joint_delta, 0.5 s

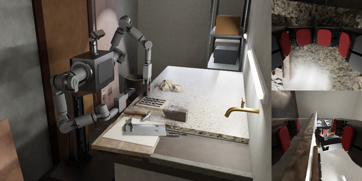R joints 93 -93 48 98 77 -45 17, 234 194 11, 7 100 0, 1 0 100, 106. L joints 117 -93 -77 -104 -23 -52 17, 325 287 -16, 2 -15 -99, -9 98 -16, 0. Camera 936 -1679 798, -32 88 -34, 94 34 0

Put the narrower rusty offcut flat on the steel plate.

R500500500500500500500499 L493499500490501502499500
